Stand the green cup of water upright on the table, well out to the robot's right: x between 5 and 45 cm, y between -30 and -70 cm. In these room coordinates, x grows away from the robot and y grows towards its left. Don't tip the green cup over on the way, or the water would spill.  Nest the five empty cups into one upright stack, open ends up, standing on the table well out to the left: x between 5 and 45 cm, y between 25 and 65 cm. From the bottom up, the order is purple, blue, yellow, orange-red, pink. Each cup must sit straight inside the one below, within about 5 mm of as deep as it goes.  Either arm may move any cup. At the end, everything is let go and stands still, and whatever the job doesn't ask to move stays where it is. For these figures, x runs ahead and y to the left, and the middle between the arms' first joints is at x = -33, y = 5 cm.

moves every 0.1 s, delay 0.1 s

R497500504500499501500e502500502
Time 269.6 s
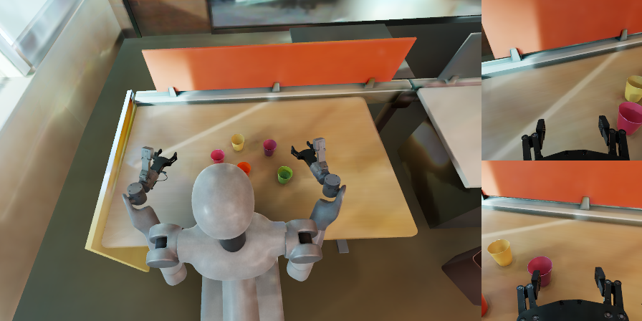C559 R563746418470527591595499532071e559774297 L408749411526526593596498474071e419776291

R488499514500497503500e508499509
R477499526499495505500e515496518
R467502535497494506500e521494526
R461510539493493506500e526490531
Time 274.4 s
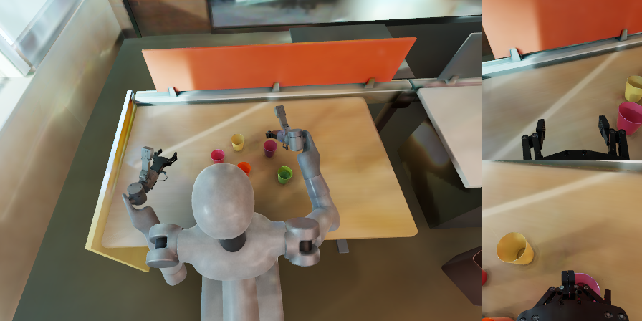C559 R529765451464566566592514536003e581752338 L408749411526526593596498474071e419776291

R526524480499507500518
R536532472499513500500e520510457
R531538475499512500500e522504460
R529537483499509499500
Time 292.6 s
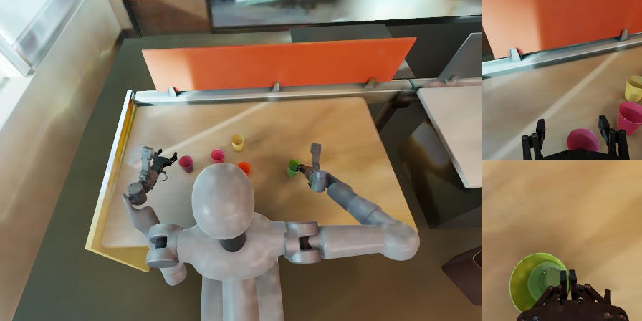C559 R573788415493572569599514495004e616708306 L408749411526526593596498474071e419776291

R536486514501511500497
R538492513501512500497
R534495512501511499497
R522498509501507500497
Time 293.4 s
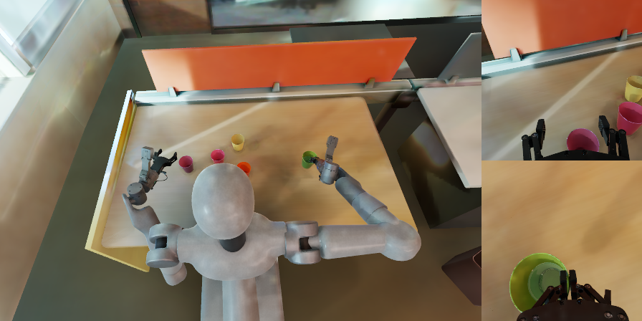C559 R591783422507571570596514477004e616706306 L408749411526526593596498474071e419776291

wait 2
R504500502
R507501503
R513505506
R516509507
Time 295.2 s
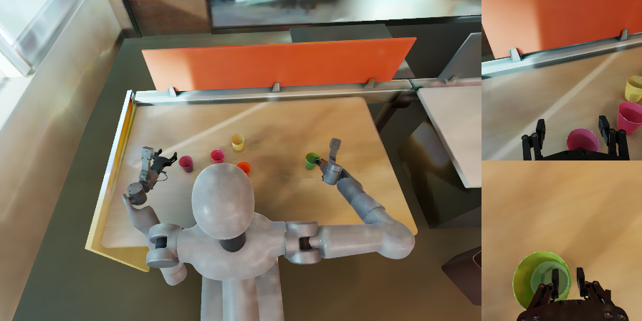C559 R597792425506571570596514477023e615712308 L408749411526526593596498474071e419776291

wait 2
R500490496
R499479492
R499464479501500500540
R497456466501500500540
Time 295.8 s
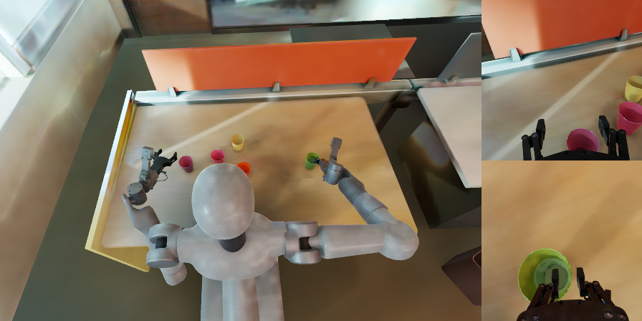C559 R597786422506571570596515477030e616706305 L408749411526526593596498474071e419776291

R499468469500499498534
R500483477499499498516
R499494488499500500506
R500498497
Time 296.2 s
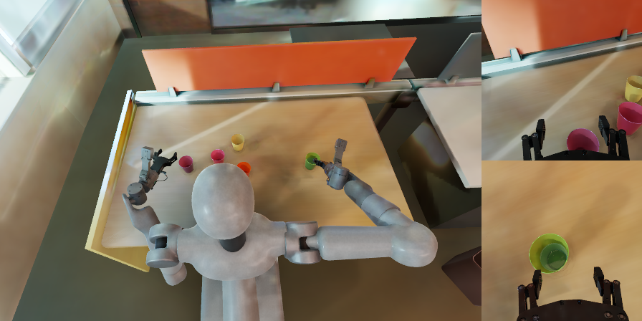C559 R596775412506571570596514477068e615688299 L408749411526526593596498474071e419776291

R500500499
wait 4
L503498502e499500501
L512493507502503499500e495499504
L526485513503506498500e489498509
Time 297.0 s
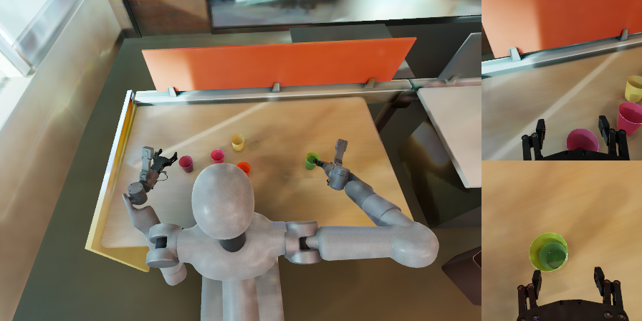C559 R596774411506571570596514477069e614687298 L409748412526526593596498473071e418775292

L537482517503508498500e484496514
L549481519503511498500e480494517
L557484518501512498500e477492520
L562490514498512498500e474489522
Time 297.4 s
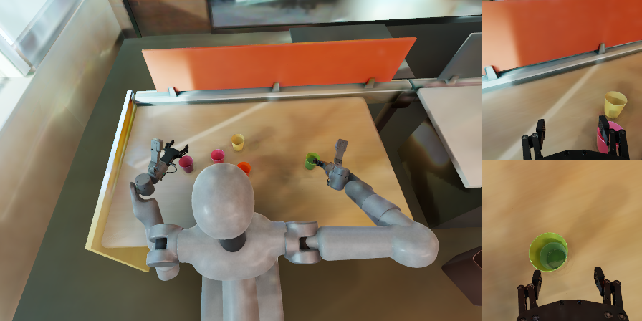C559 R596774411506571570596514477069e614687298 L426741419539521590592495461071e412773297

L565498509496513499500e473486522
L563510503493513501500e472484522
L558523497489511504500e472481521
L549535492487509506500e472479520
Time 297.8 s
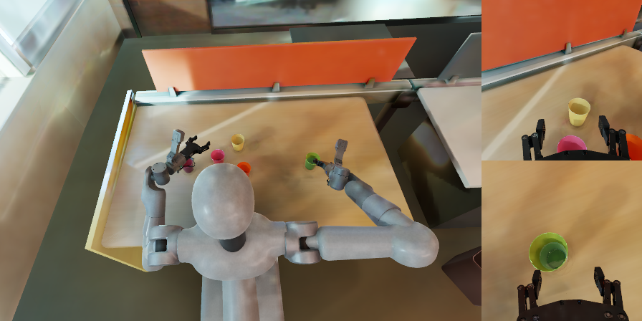C559 R596774411506571570596514477069e614687298 L452742422554527580584489446071e401768306

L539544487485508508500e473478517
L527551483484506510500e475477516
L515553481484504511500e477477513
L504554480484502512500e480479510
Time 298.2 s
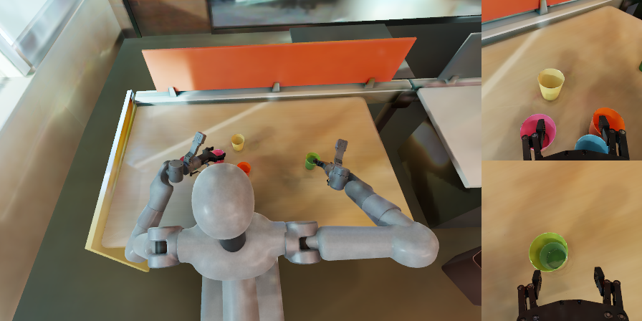C559 R596774411506571570596514477069e614687298 L467761416558549565579485441071e390759312

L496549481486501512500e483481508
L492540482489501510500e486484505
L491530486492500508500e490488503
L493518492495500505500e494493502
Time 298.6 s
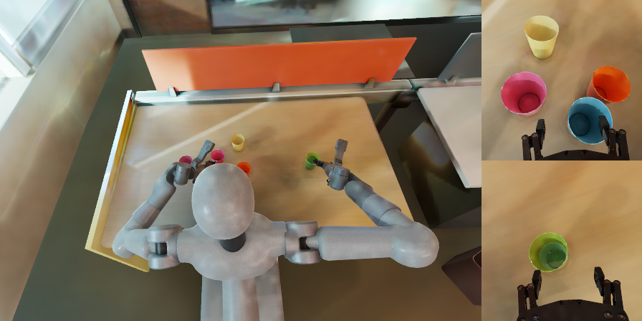C559 R596774411506571570596514477069e614687298 L467778409551567554580485443071e384752315

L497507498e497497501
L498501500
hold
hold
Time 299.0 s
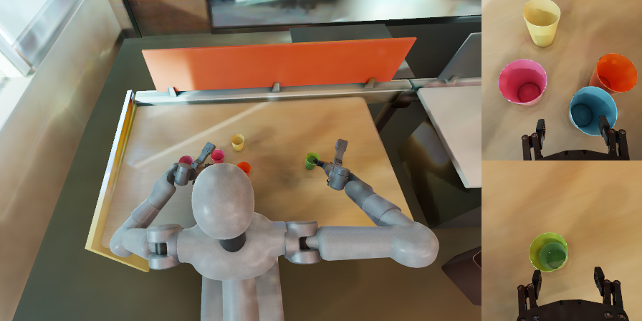C559 R596774411506571570596514477069e614687298 L465783407548571551581486443071e383751316

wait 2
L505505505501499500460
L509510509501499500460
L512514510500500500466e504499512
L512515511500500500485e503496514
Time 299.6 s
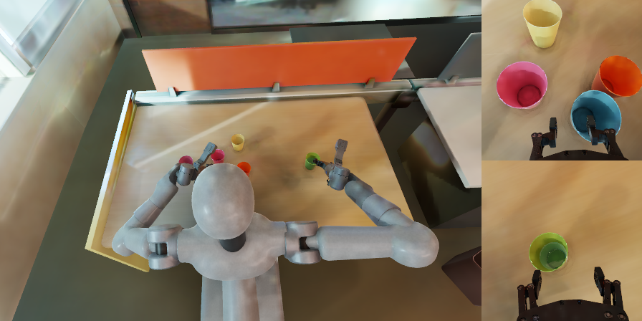C559 R596774411506571570596514477069e614687298 L467785409548571552582486444035e384752317

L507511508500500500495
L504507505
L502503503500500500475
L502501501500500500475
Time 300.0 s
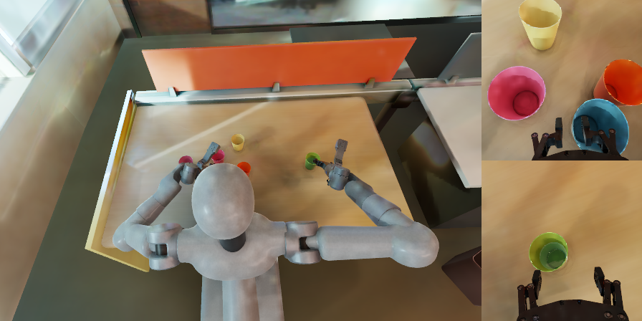C559 R596774411506571570596514477069e614687298 L470789412548571552582486444019e385751320

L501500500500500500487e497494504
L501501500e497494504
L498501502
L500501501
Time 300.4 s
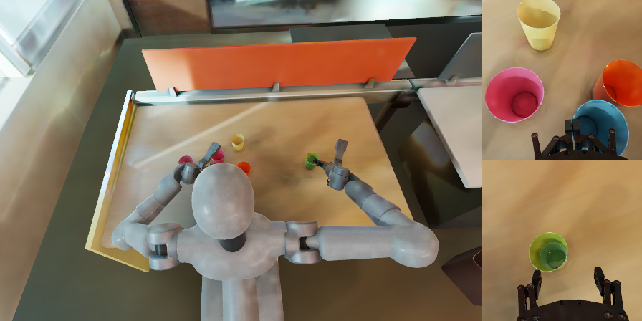C559 R596774411506571570596514477070e614687298 L470789412548571552581486444001e384750321

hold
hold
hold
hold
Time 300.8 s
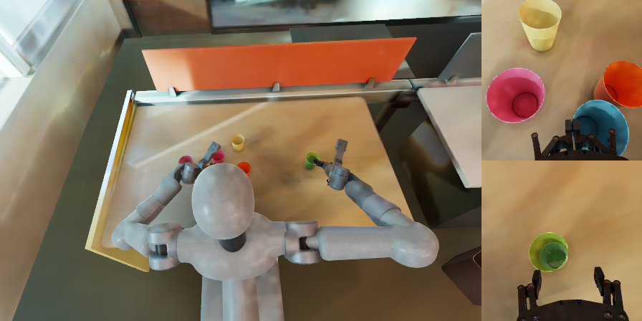C559 R596774411506571570596514477070e614687298 L470789412548571552582486444001e384750321

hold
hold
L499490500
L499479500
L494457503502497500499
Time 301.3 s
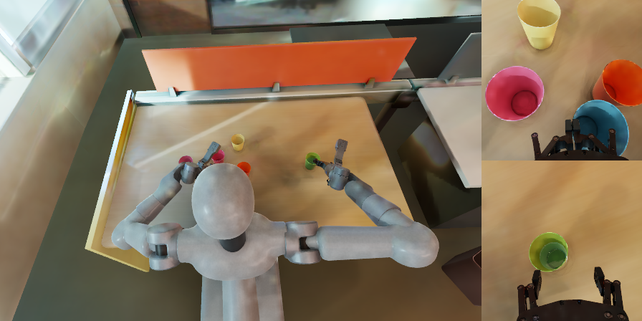C559 R596774411506571570596514477070e614687298 L470788412548572551582486444001e384749322

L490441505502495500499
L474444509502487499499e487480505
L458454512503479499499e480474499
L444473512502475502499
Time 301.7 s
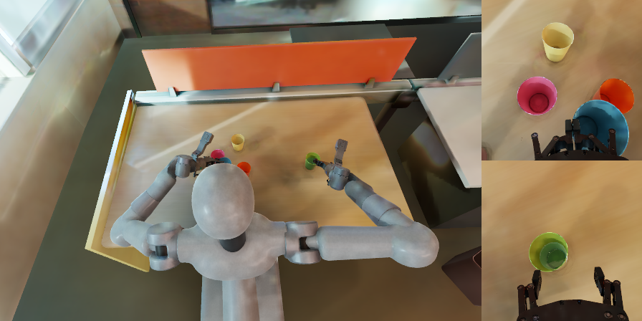C559 R596774411506571570596514477070e614687298 L462769413540572557589485457001e382745323

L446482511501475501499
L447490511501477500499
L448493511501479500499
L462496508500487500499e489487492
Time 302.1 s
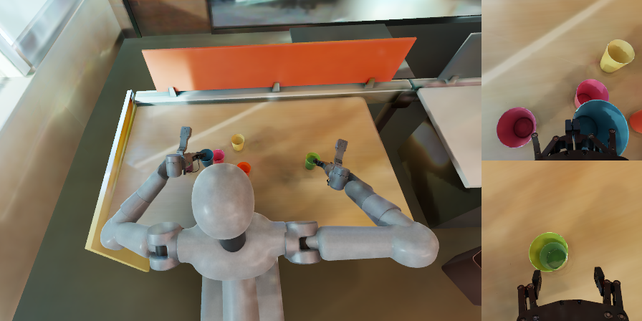C559 R596774411506571570596514477070e614687298 L439762418516571568599486491001e376740319

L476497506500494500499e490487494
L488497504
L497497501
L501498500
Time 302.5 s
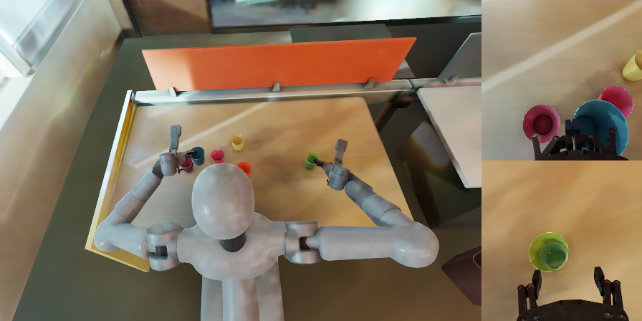C559 R596774411506571570596514477070e614687298 L430762420510572569599487500001e373736317

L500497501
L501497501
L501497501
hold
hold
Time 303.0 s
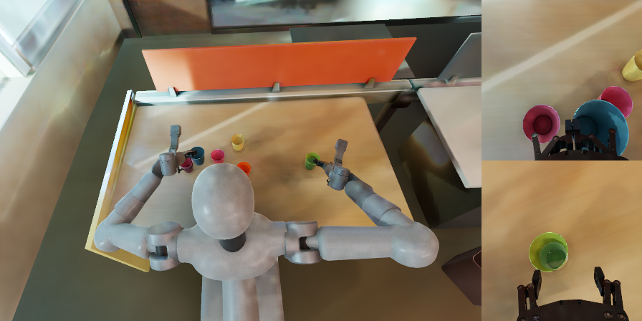C559 R596774411506571570596514477070e614687298 L430762420510572569599486500001e373736317

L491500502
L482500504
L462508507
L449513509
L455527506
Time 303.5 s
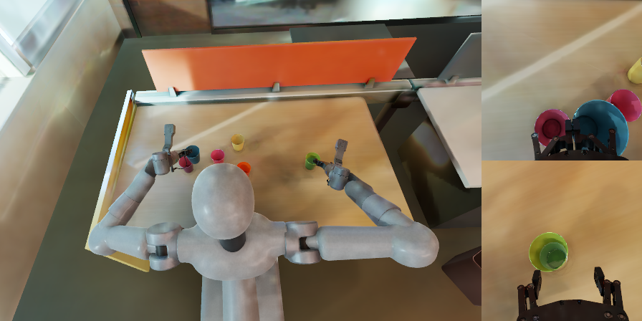C559 R596774411506571570596514477070e614687298 L421762422512571570599486498001e371733313

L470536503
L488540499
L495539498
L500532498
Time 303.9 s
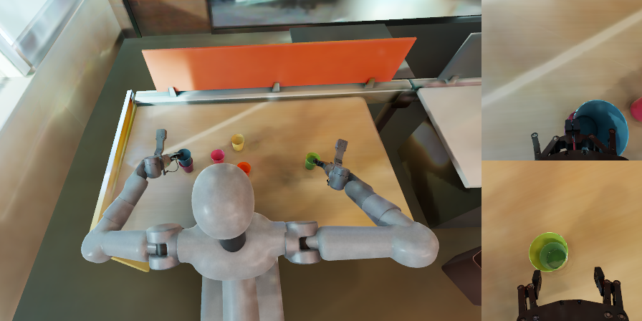C559 R596774411506571570596514477070e614687298 L410773424510571570599487500001e368731307

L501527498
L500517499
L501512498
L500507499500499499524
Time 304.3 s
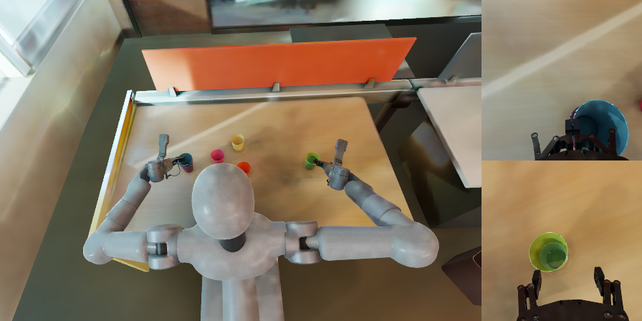C559 R596774411506571570596514477070e614687298 L410783424510571570599487500001e369734306

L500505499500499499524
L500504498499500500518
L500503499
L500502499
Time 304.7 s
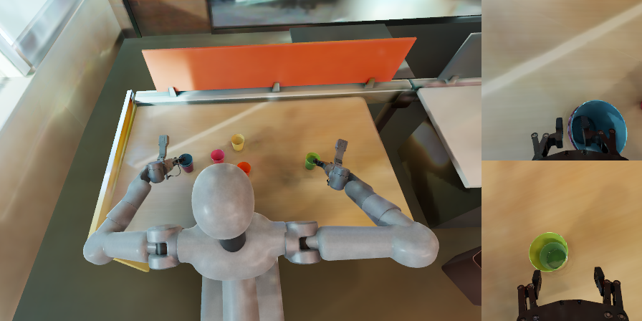C559 R596774411506571570596514477070e614687298 L410784424510571570599486500024e369734306

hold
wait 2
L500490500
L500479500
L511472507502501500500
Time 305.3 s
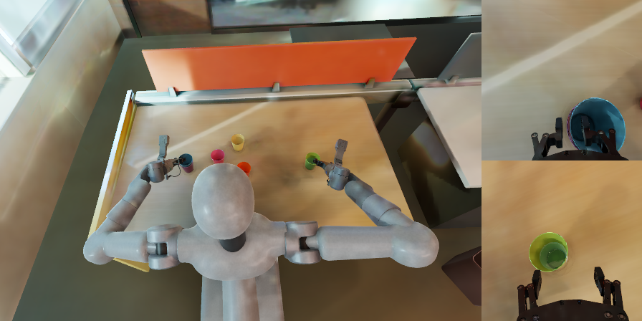C559 R596774411506571570596514477070e614687298 L410782423510572569599486500025e370734307

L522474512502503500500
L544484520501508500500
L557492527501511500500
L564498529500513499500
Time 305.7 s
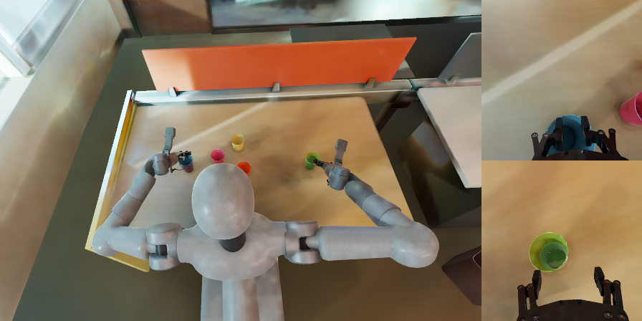C559 R596774411506571570596514477070e614687298 L422775429514571568599487493025e374738316

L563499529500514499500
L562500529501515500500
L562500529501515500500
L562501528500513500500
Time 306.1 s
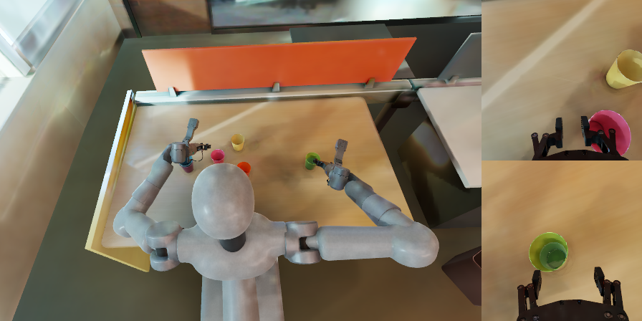C559 R596774411506571570596514477070e614687298 L448776441529571564595486472025e387742334

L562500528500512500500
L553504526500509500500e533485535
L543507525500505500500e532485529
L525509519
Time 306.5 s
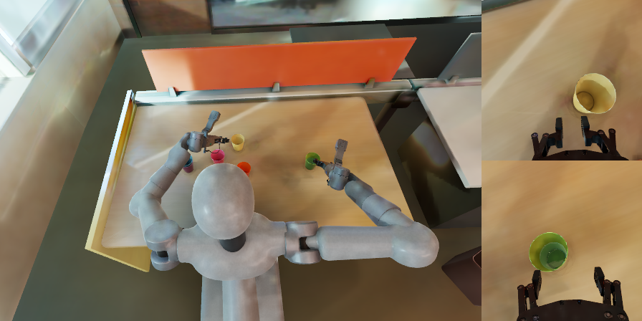C559 R596774411506571570596514477070e614687298 L470777451538571559590485459025e400739348

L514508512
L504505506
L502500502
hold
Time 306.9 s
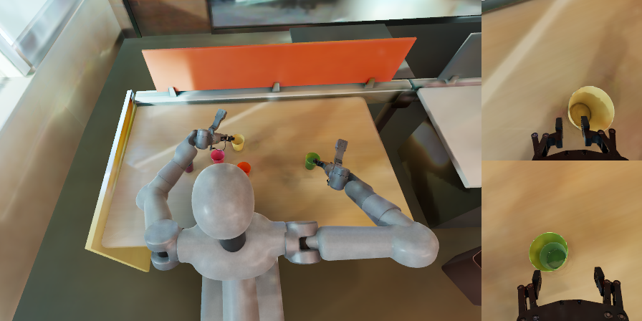C559 R596774411506571570596514477070e614687298 L477781456539571558589486458025e407737353

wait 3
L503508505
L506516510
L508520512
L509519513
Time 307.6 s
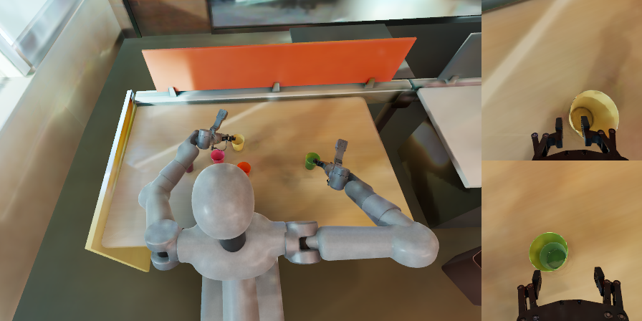C559 R596774411506571570596514477070e614687298 L478785459539571558589486457025e410737354

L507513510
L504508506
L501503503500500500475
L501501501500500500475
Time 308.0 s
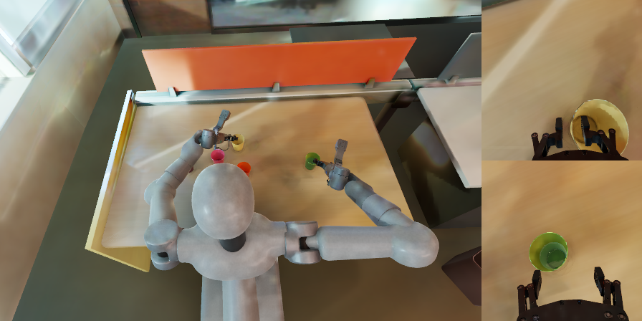C559 R596774411506571570596514477070e614687298 L481789463539571558589486457025e415737356

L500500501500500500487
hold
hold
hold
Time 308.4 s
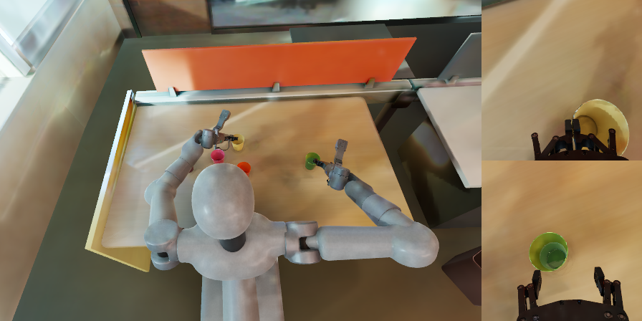C559 R596774411506571570596514477070e614687298 L481790463539571558589486457002e415736357

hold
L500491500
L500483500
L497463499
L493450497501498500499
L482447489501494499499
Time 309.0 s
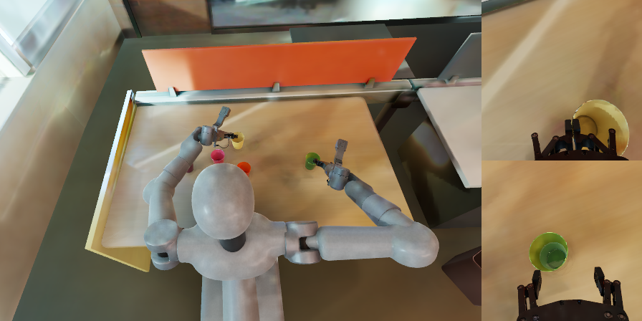C559 R596774411506571570596514477070e614687298 L480780462538572558590486458002e413735356

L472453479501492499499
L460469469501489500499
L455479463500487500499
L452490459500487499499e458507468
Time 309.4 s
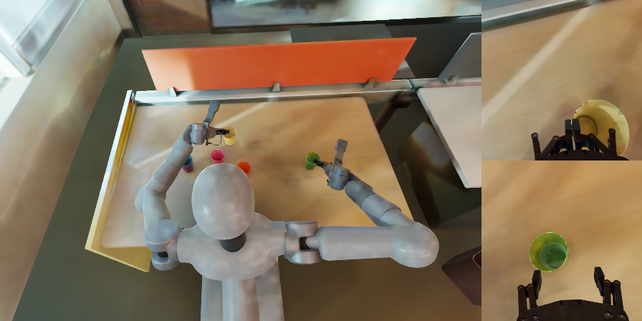C559 R596774411506571570596514477070e614687298 L468763452530571564595486471002e402737350

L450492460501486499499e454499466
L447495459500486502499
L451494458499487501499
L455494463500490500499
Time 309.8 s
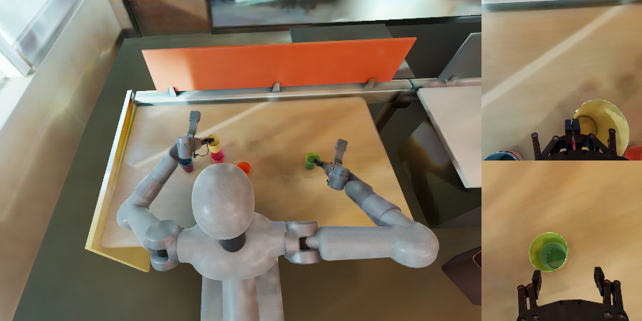C559 R596774411506571570596514477070e614687298 L450760437518571568598486489002e388739338

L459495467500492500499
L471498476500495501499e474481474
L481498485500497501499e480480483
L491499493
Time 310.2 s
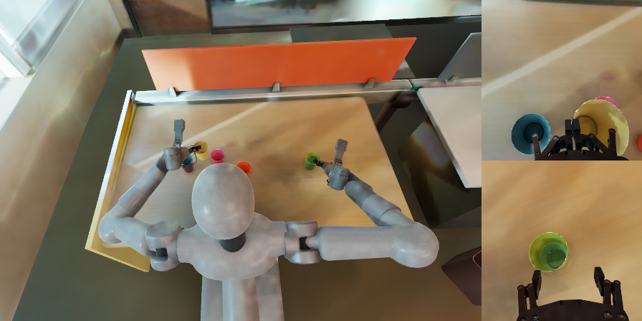C559 R596774411506571570596514477070e614687298 L435757424510571570599485501002e376735324

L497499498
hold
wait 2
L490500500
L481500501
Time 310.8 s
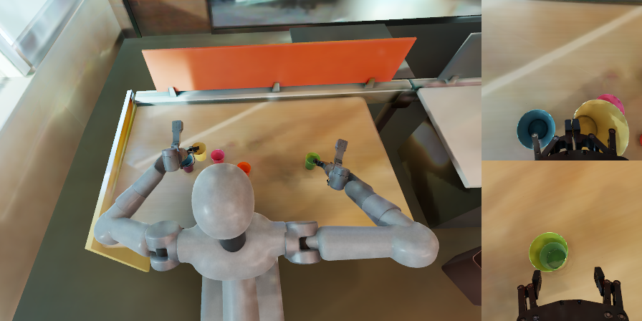C559 R596774411506571570596514477070e614687298 L433757422509571570599486502002e374733322

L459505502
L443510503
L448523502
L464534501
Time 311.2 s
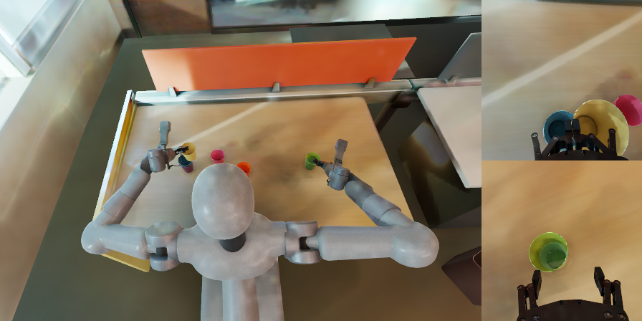C559 R596774411506571570596514477070e614687298 L419758423511570570599485500002e368727313

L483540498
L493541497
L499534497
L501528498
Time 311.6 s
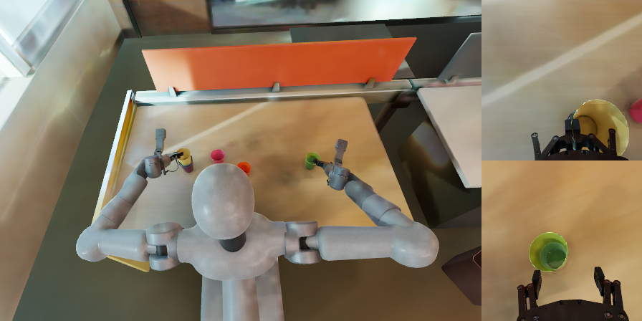C559 R596774411506571570596514477070e614687298 L410773424509571570599486501002e367727308

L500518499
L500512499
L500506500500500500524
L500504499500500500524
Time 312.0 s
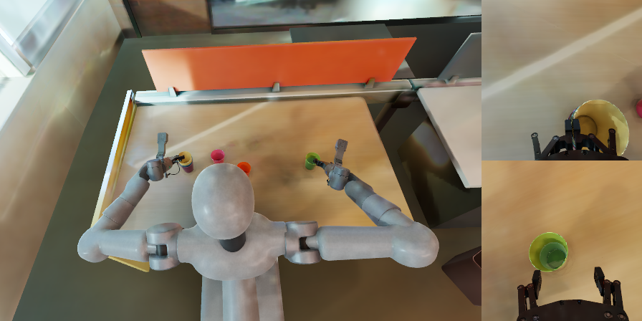C559 R596774411506571570596514477070e614687298 L410779424509571570599486502004e367729307

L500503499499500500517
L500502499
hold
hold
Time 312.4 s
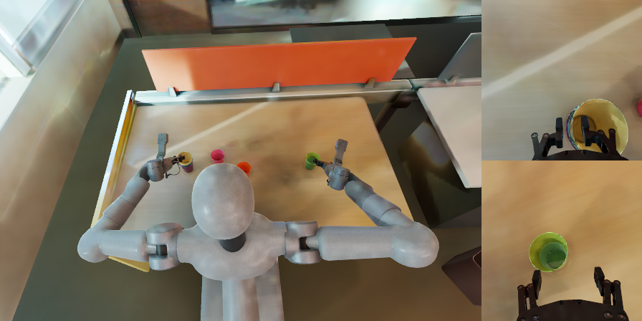C559 R596774411506571570596514477070e614687298 L410780423509571570599486501024e368729307

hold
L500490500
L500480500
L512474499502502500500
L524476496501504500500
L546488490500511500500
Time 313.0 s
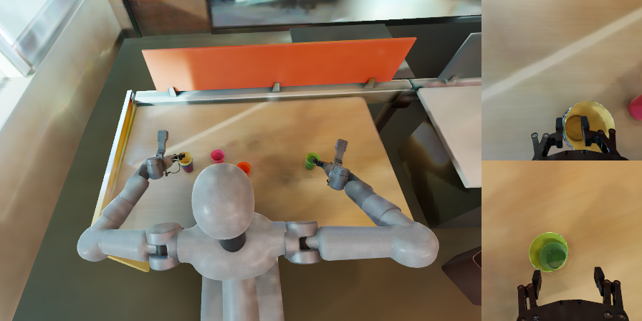C559 R596774411506571570596514477070e614687298 L413773422510572569599486500024e368728309

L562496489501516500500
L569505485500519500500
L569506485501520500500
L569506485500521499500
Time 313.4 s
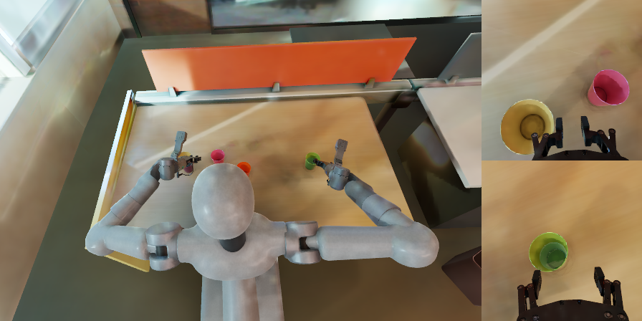C559 R596774411506571570596514477070e614687298 L437773418525571566597487478024e371733314

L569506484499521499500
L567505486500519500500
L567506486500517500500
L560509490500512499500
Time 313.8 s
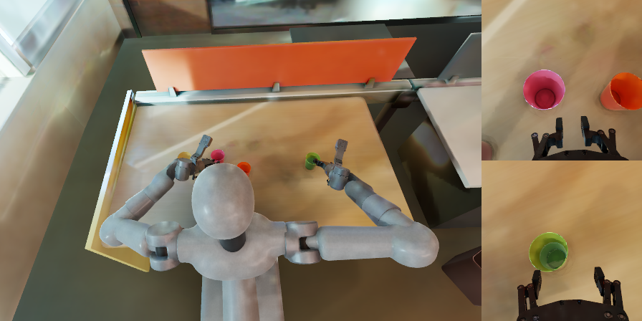C559 R596774411506571570596514477070e614687298 L465776412542572556586487451024e379740324

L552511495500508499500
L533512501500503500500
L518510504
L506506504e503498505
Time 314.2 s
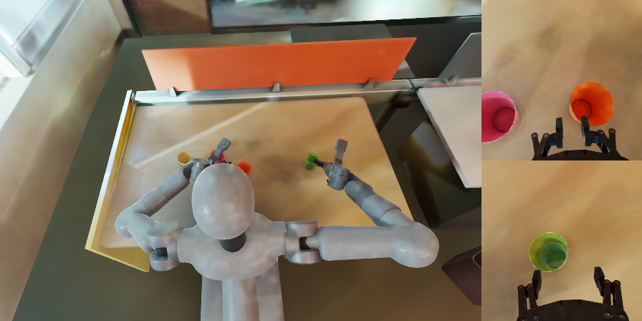C559 R596774411506571570596514477070e614687298 L483780411548571551581486444024e388745332

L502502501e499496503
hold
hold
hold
